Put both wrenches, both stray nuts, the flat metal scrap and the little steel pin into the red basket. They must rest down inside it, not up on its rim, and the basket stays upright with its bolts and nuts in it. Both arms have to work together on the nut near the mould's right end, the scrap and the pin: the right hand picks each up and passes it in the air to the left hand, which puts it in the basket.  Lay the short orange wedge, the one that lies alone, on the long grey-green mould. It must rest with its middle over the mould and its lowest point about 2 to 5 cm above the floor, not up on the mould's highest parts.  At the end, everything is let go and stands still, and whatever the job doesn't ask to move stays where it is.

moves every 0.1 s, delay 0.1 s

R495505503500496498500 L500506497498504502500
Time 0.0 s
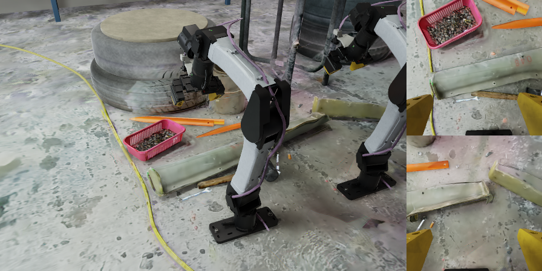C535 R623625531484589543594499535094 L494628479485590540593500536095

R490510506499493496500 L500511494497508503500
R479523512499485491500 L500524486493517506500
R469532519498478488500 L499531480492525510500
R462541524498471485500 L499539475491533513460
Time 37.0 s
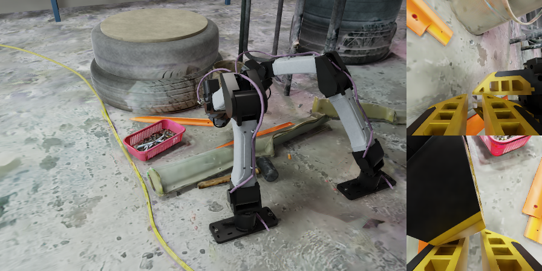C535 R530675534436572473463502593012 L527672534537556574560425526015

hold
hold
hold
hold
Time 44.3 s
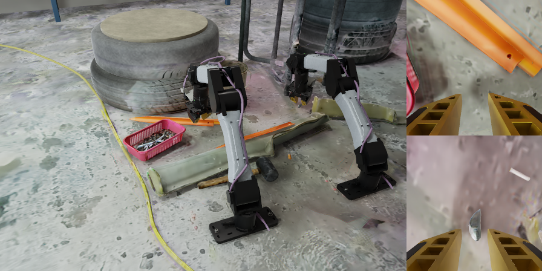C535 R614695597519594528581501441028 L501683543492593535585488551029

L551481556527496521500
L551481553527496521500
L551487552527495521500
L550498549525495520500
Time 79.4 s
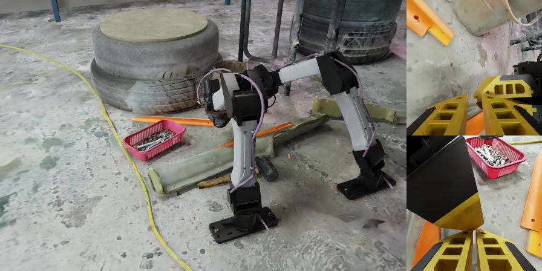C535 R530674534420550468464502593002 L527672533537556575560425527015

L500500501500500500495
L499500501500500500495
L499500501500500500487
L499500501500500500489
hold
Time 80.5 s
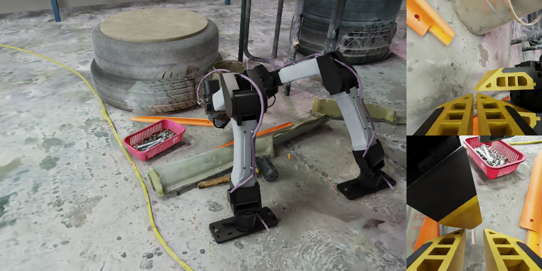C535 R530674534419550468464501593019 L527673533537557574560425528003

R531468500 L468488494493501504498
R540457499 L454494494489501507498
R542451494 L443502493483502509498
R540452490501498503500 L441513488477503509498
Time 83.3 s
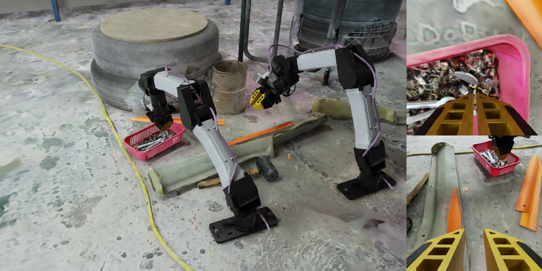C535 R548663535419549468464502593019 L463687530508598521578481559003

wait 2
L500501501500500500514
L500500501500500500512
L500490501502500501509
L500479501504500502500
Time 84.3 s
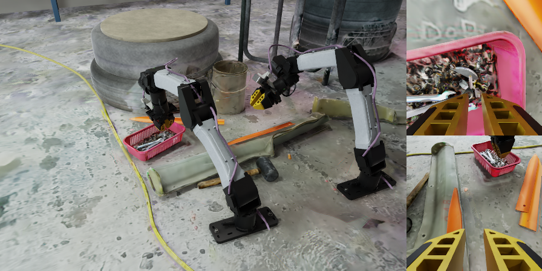C535 R548663535419549468464502593019 L463679528506597523578481559014

L507444486506500503500
L507473489
L506492492
L505496494
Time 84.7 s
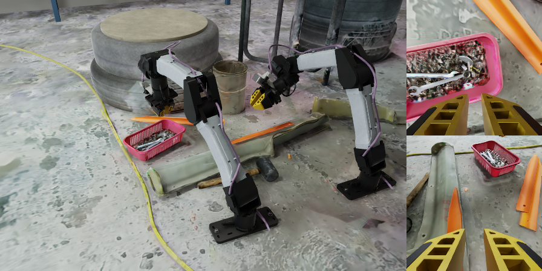C535 R548663535419549468464502593019 L464669525504597526578481559014

L502488499
L501483501504500502500
L501483501504500502500
L501484501504500502500
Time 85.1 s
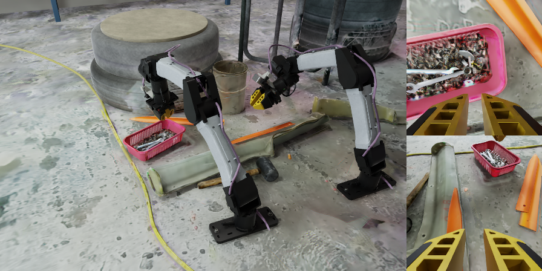C535 R548663534419549468464502593019 L465670524504597525578481559014

L501485501504500501500
L501491501
hold
L500505501
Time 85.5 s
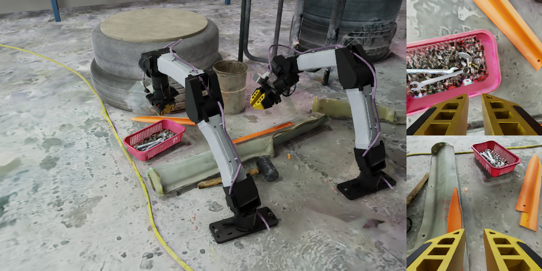C535 R548663534419549468464502593019 L465665524503596529579480558014

L500505500
L500505500
L500505500
L500505500
L500505500
L500505500
L500504500
L500504500
L500504500
L500504500
L500504500
L500503500
L500503500
L500503500
L500503500
L500502500
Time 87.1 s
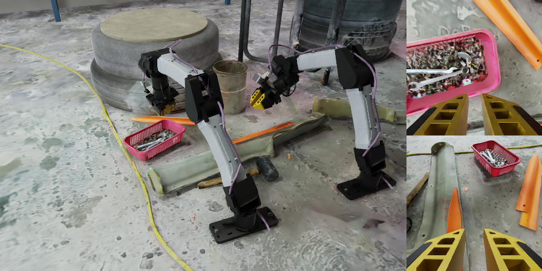C535 R548663535419549468464502593019 L465666524503596529579480558014

hold
hold
hold
hold
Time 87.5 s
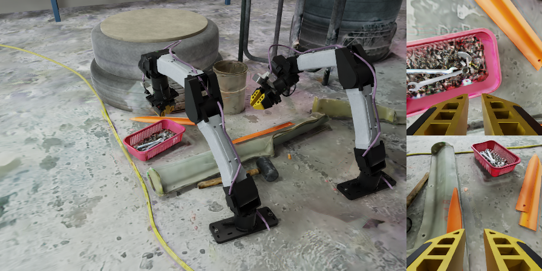C535 R548663535419549468464502593019 L465666524504596528579480558014

hold
hold
hold
hold
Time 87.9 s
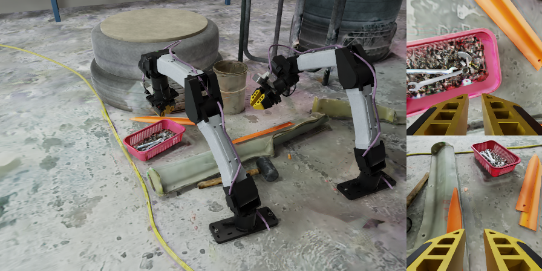C535 R548663535419549468464502593019 L465666524504596528579480558014

hold
hold
hold
hold
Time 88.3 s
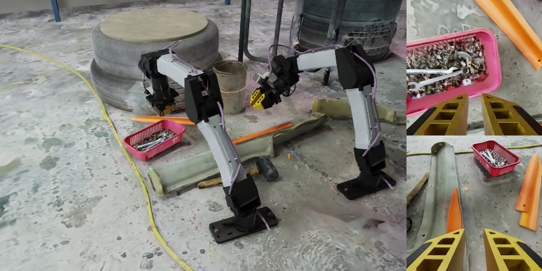C535 R548663535419549468464502593019 L465666524504596528579480558014

hold
hold
hold
hold
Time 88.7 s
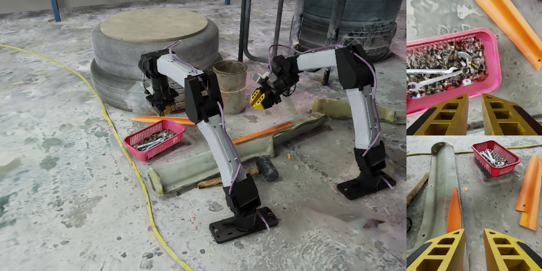C535 R548663535419549468464502593019 L465666524504596528579480558014

done
